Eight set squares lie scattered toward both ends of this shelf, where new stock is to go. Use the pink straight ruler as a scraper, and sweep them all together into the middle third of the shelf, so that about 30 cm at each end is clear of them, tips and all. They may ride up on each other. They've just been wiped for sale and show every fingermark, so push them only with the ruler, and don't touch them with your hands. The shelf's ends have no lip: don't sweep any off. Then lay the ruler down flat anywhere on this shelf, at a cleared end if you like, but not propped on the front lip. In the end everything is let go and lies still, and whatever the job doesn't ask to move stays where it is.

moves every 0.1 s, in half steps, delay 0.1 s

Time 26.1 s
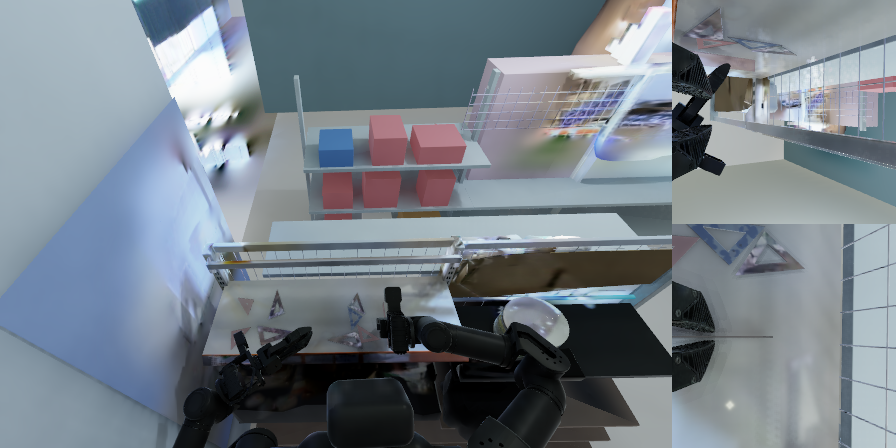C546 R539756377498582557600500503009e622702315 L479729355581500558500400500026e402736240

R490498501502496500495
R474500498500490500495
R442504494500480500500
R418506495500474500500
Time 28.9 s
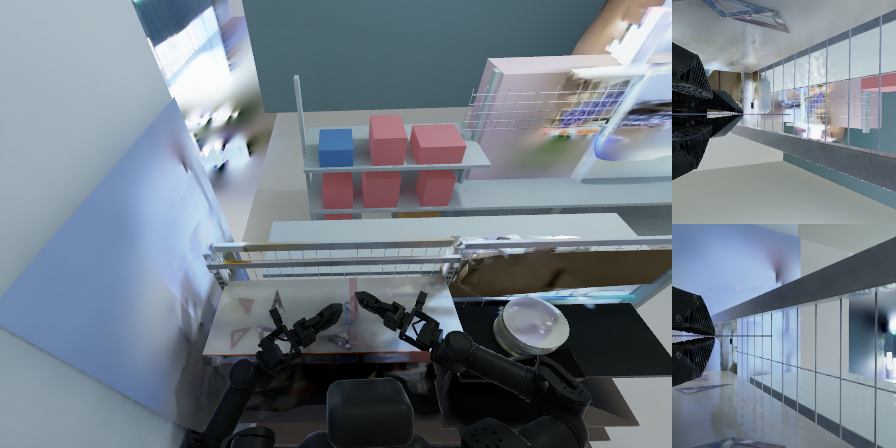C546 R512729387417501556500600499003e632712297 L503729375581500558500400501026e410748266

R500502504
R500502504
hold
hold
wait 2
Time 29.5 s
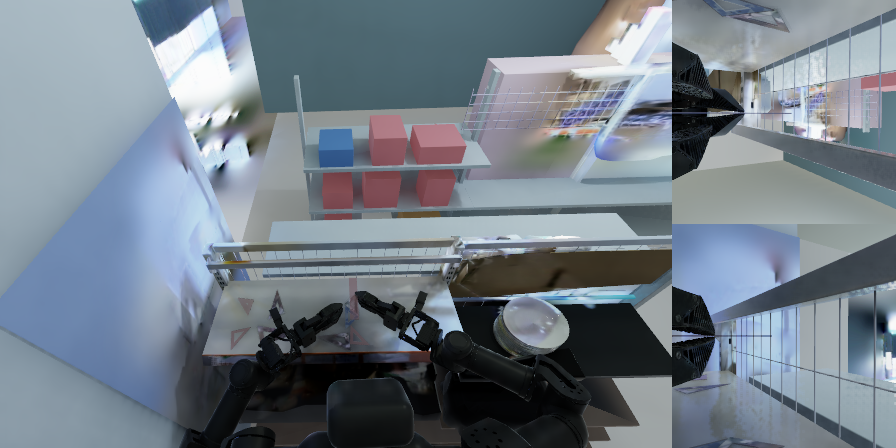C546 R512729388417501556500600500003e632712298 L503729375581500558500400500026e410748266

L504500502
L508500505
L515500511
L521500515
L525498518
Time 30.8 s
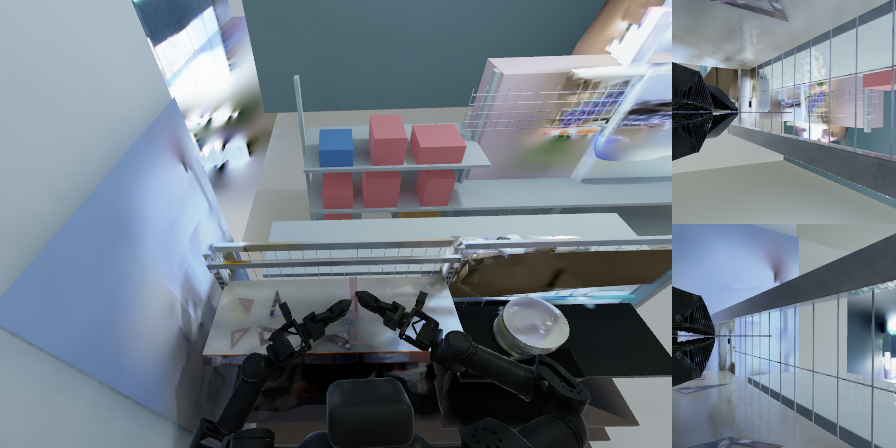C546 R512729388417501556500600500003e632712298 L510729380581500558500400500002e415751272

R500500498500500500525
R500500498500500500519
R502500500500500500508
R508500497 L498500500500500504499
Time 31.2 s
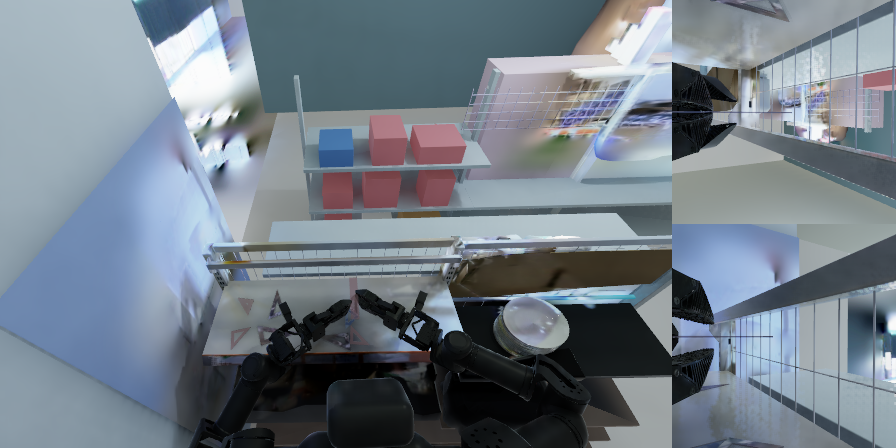C546 R512729388417500556500600500025e632712297 L510729380581500558500400500002e415750272

R512500495 L496500500
R533500482 L470504502500500526499
R550500471 L443510506499500548499
R583502457 L401506514504500566499
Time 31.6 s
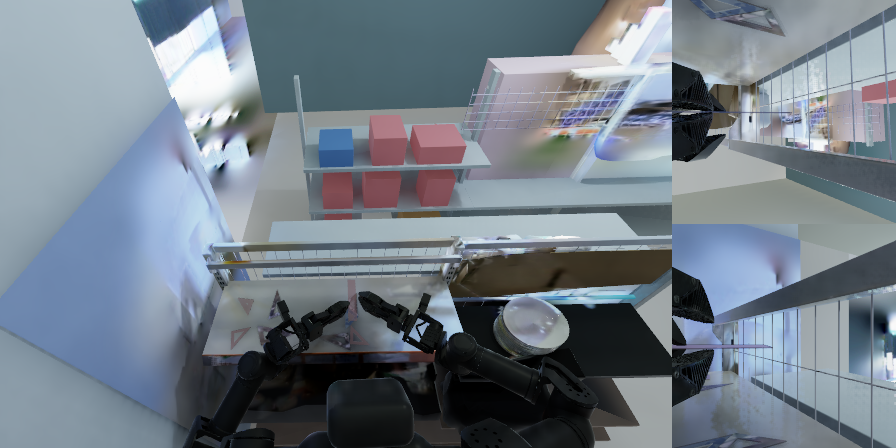C546 R514729386417500555500600499026e634710295 L509731380581508558508400502002e413749273

R604502443 L377512514503500576499
R620506438 L362512521505498580499
R622508436 L362512519503500580499
R622510434 L362512519501500580499
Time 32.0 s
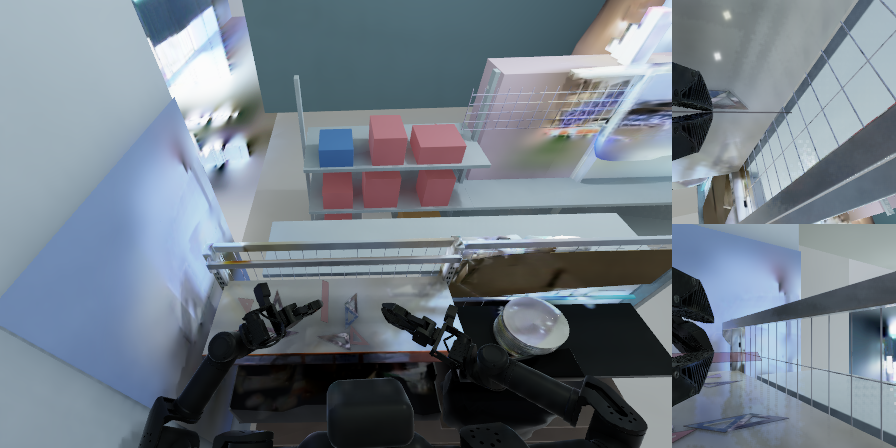C546 R536728373417499555499600500027e643695278 L482737382562553557564423502002e395728281

R622510434 L364512519503500580499
R612510441 L367510518503500578499
R603512451 L366510520501500578499
R566508470e493450480 L366512520500500560499
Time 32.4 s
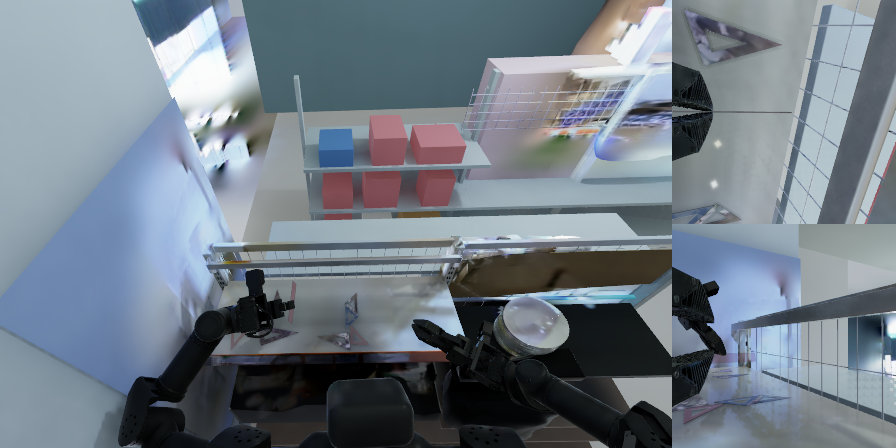C546 R558728359416499555499600500027e644679264 L453742385521579557596473502001e390712289

R537508488e494468496 L373512518501500542499
R512508493 L363516515500498524499
R506506498 L367518514500500506499
L357518513
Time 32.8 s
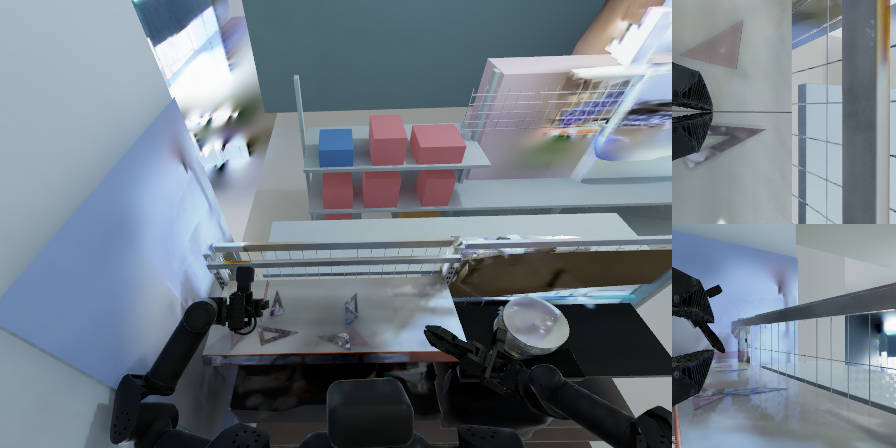C546 R565729356417500556500600499027e644674261 L426745389501582558600499499001e388706289

L359522509
L375520508
L389516507
L432508504
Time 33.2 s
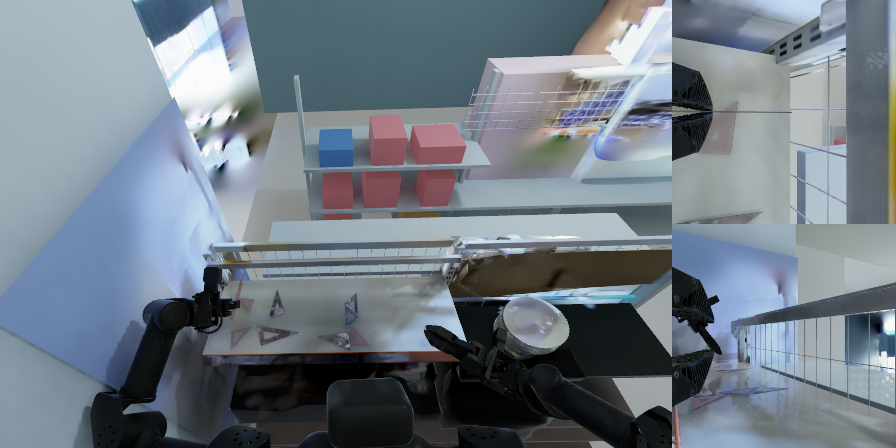C546 R565729356417500556500600499027e644674261 L400750392501582558600499500001e385702283

L466502500
L488500499
L492498499e496486494
L496498500e496488496
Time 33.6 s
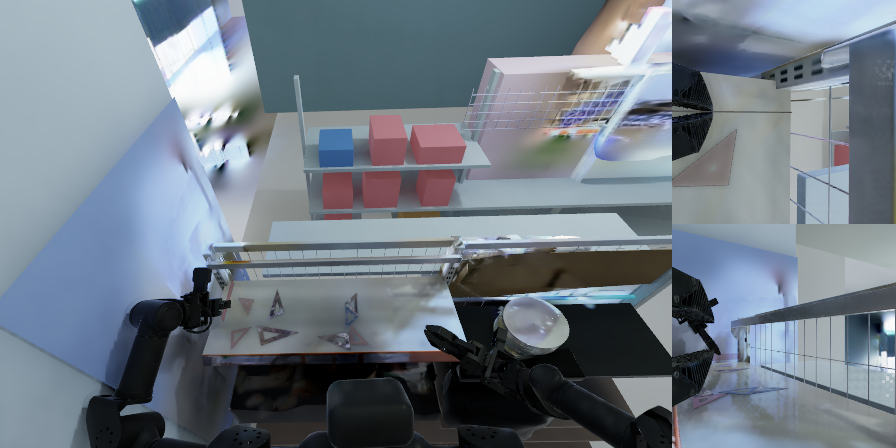C546 R565729356417500556500600499027e644674261 L393751392500582558600499501002e385701283

L496498498
hold
hold
L498506498500500502509
L498510498
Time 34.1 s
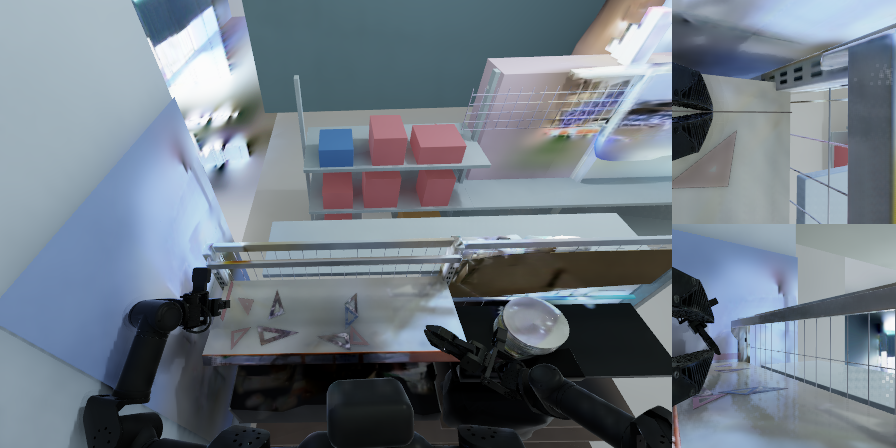C546 R565729356417500556500600500027e644673261 L393750392500582558600499501002e385700282

L498522496
L498530494
L499528492
L498518494
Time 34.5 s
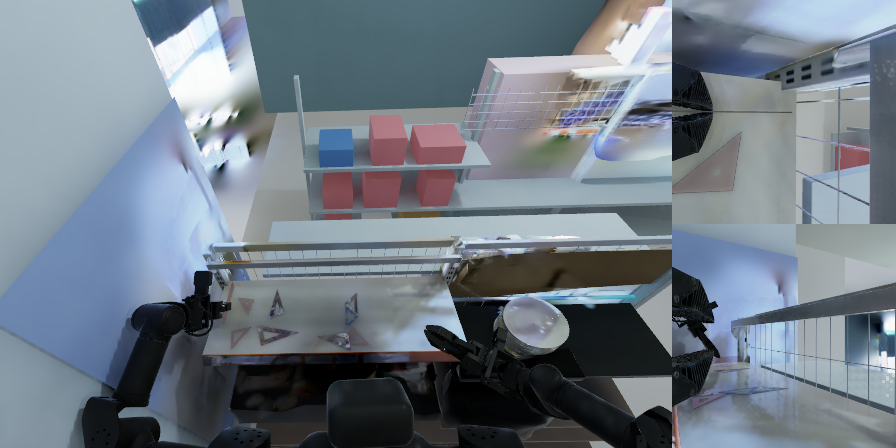C546 R565729356417500556500600500027e644673261 L393754392500581558600500501002e384700280

L498512496498500500514
L500512494498500500505
L500508498
L500504498
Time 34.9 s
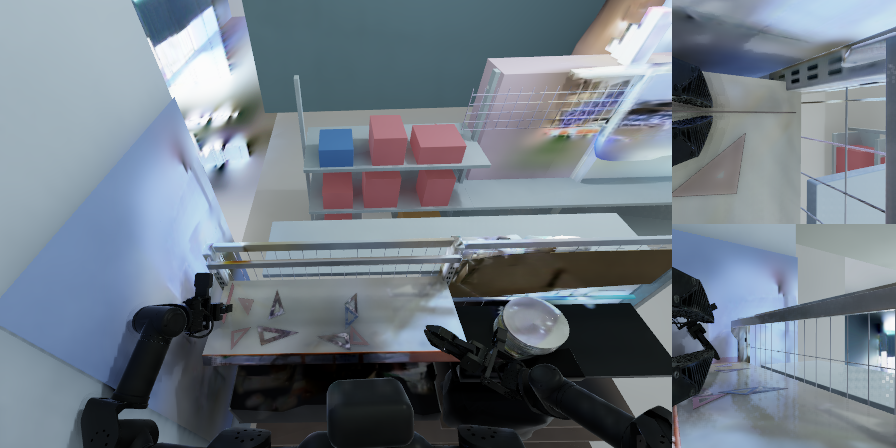C546 R565729356417500556500600500027e644673261 L393756391500582558600500501009e384700279

L512502497500500500495
L526500496500502500495
L557500492500506500500
L579500489500508500500
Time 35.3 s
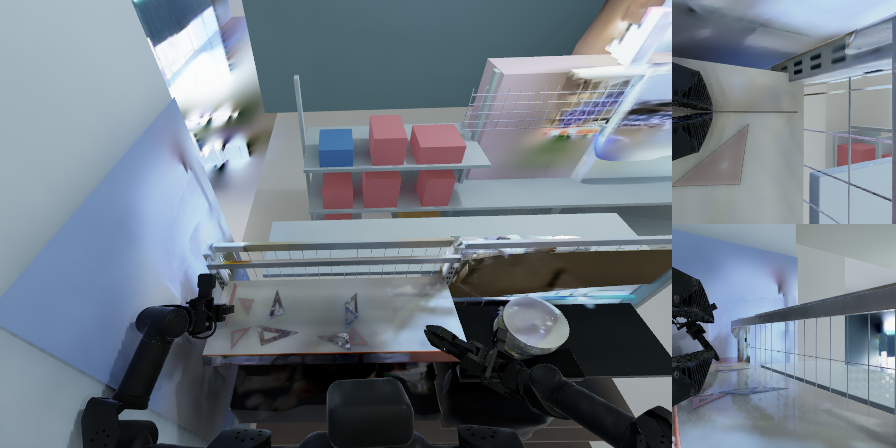C546 R565729356417500556500600500027e644673261 L397756390500582558600500500001e384700279

L593502486500512500500
L595502486500512500500
L599504484500510500509
L601504484500510498500
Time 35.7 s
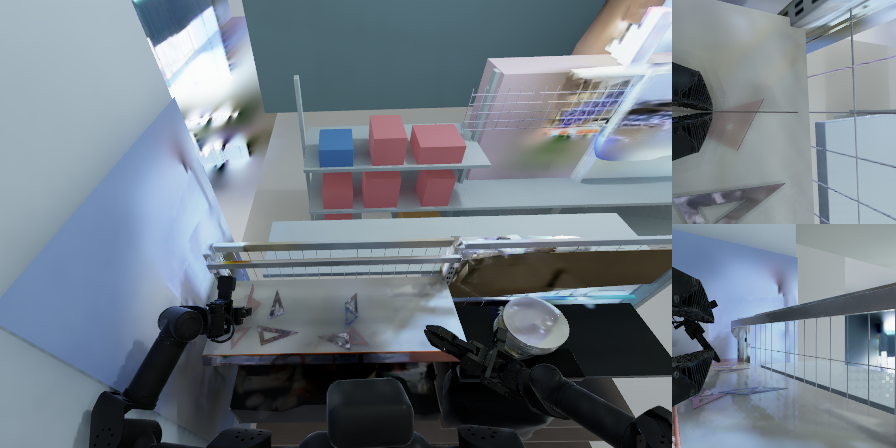C546 R565729356417500556500600500027e644673261 L412756388503582558600500494002e384702280

L601504482498512498500
L599504482498512500500
L601502484500512500500
L603502485500512498500
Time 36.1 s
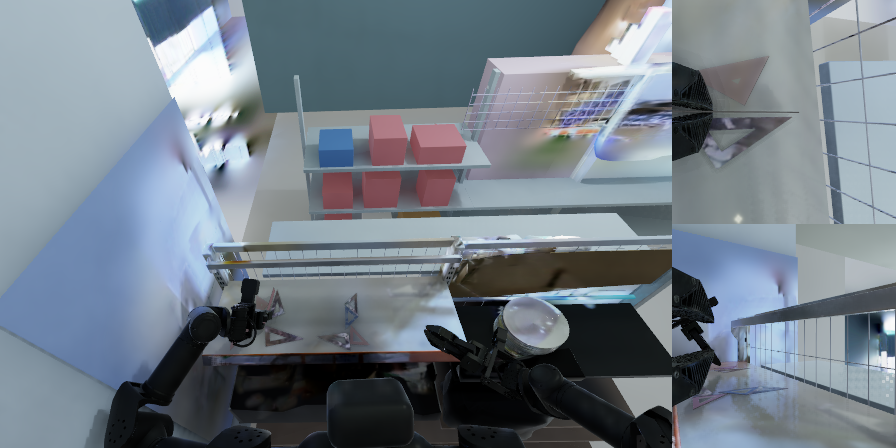C546 R565729356417500556500600500027e644673261 L435756384507582557599500487002e388709285

L601500484500512498500
L601500484500512500500e533540540
L597500486500512500500e535536540
L593500486500510498500
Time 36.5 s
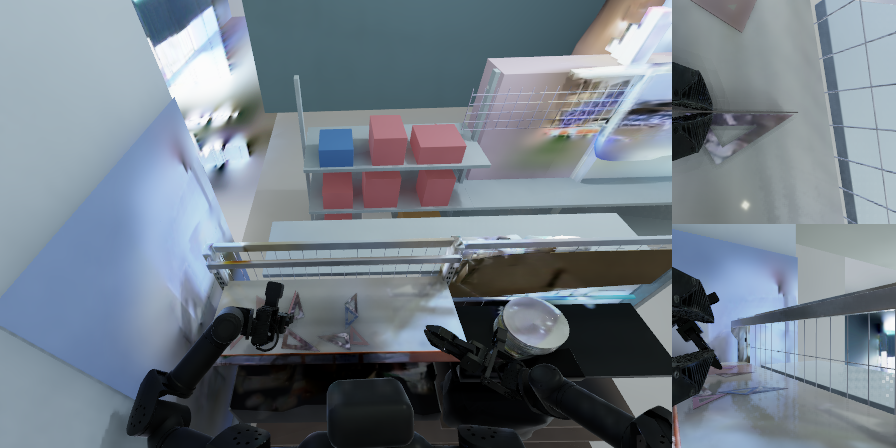C546 R565729356417500556500600500027e644673261 L454757381511582556598501480002e393715292

L561498490500506498500
L537496492
L500480498
L482466497e478458497
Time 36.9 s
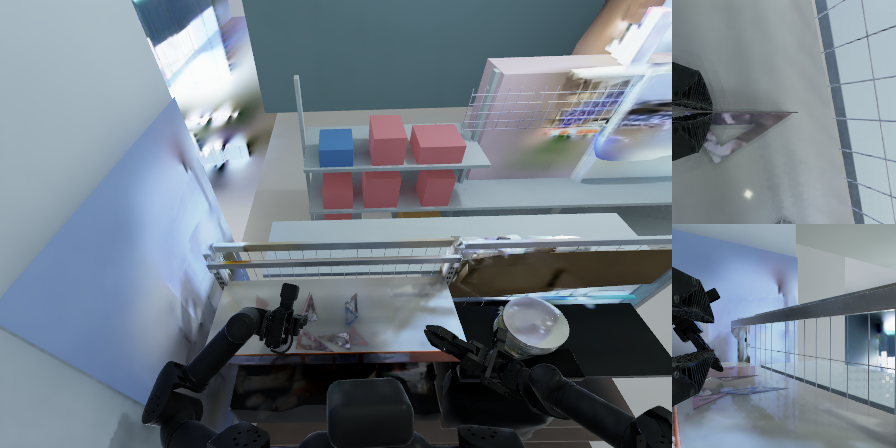C546 R565729356417500556500600500027e644673261 L465756380514582556597500476002e397719297

L442470498502494502500e462448470
L418482493502488502500
L391494483500482500500
L371500478500478502500
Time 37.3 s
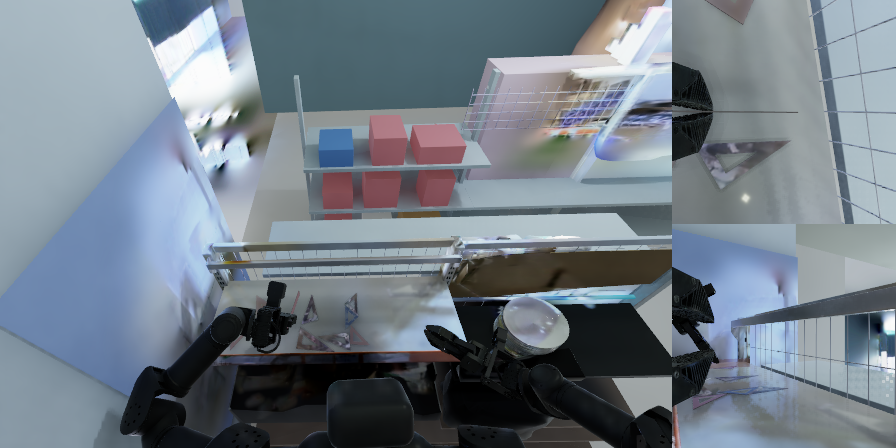C546 R565729356417500556500600500027e644673261 L453751378512582556598499481002e390708289

L359502475500476504500
L364504471498476502500
L358506471498476504500
L356510469498478506500
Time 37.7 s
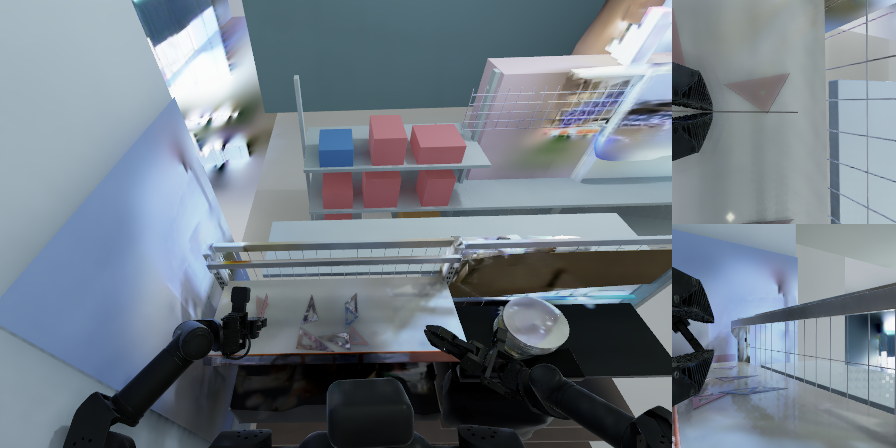C546 R565729356417500556500600500027e644673261 L426750374504581559600497497002e382685270

L362512467496478506500e522392445
L370506472498476502500e521426459
L405504480498482502500
L439504486498490502500
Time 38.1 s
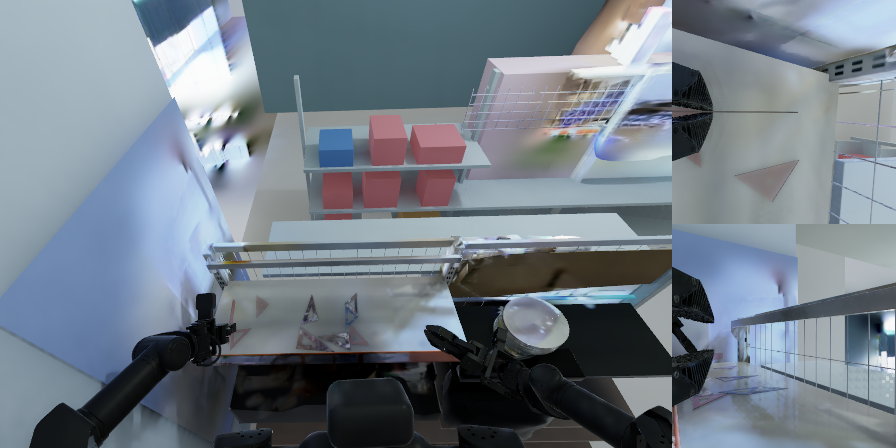C546 R565729356417500556500600500027e644673261 L401751369494582557599499512002e385664259

L474500496
L488500497
hold
hold
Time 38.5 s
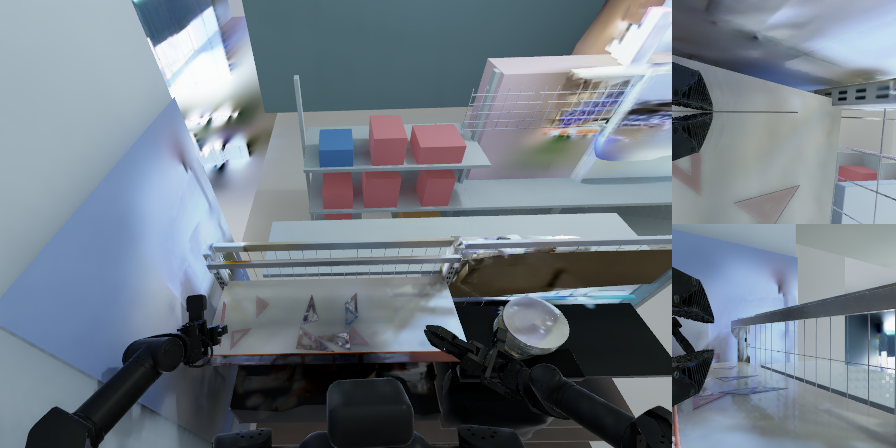C546 R565729356417500556500600500027e644673261 L395751368492582557599500515002e385663257

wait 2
L500504502
L500508504500498500500
L499518508500496500500
L499526510500494500500
L499524508
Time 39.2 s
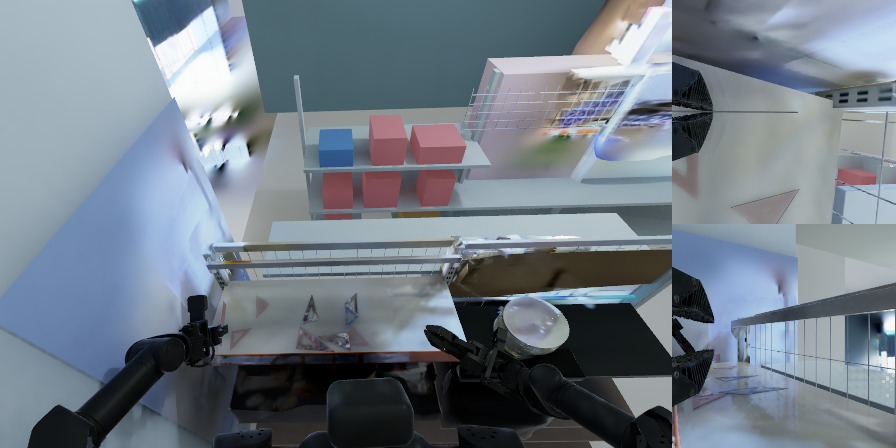C546 R565729356417500556500600500027e644673261 L395753369490582557599500517002e385664258

L500518504
L498508502500498500514
L498506500500498500505
L500504498
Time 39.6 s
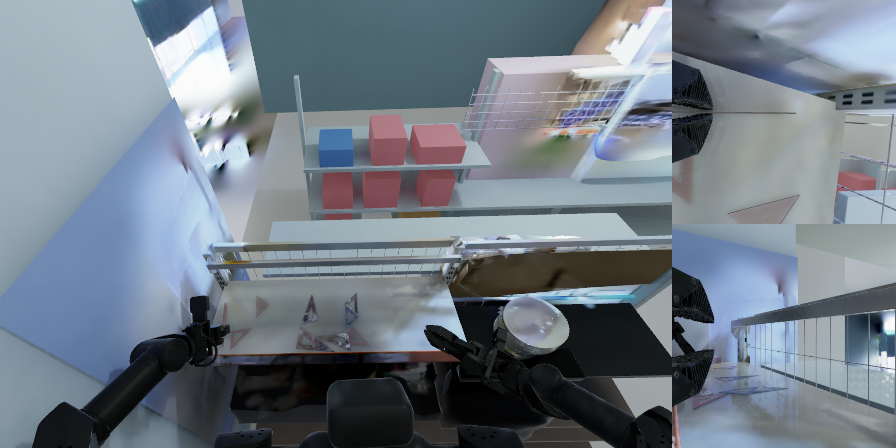C546 R565729356417500556500600500027e644673261 L395756370489582557598500518006e384666260

L502504498
L514504501500502500495
L526504504500504500495
L559502512500508498500
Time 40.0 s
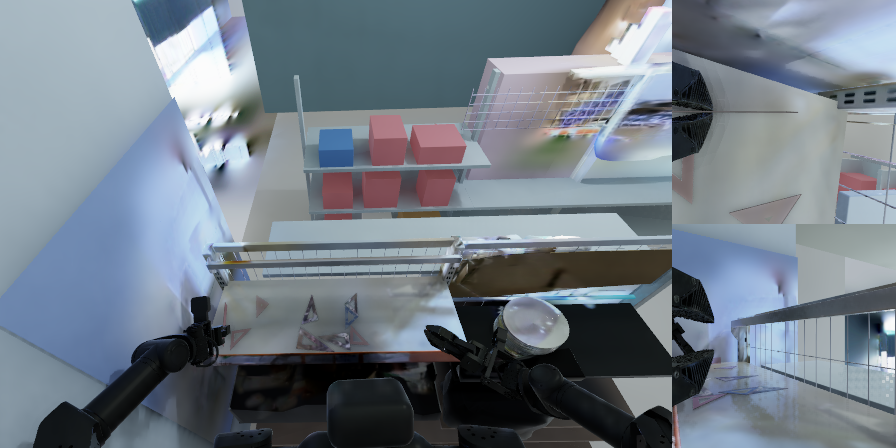C546 R565729356417500556500600500027e644673261 L396756370490582557598500518002e384667260

L583502515498512498500
L599502516498516498500
L601502516500516498500
L603502517500516498509
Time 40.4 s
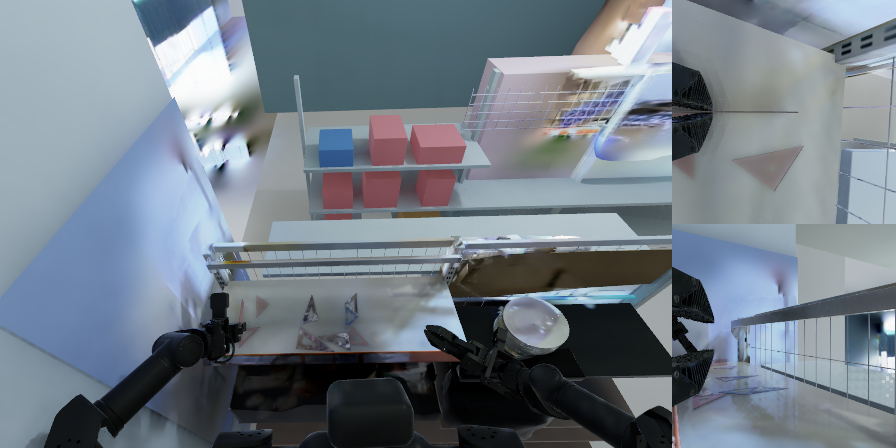C546 R565729356417500556500600500027e644673261 L412756373494582557600501510002e382677266

L605502517500516498500
L607502519500516496500
L607500519500516494500
L605496523502516494500
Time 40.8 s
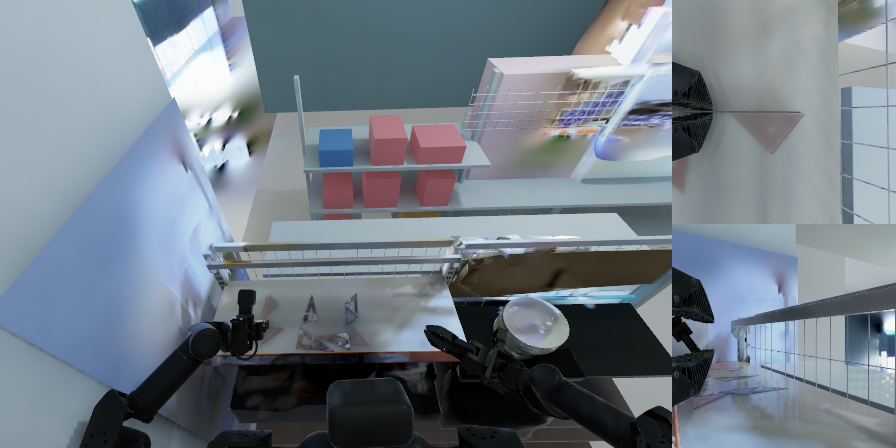C546 R565729356417500556500600500027e644673261 L429757376498582557600502500002e383698275

L603496521502516498500e546580571
L601496520500514498500e550564571
L603496521500514496500
L593496520500514498500
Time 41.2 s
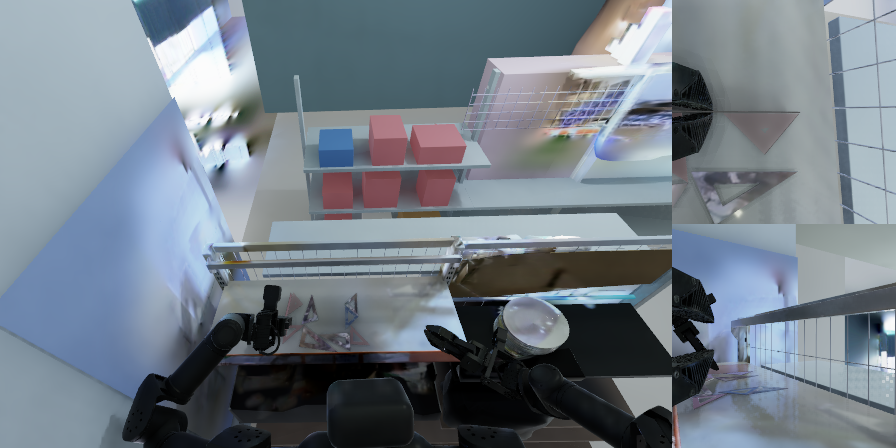C546 R565729356417500556500600500027e644673261 L450757380506582557599500490002e391715289

L589498516500514500500
L557496512500510500500
L532494506500506498500e503482520
L498478504e482462503
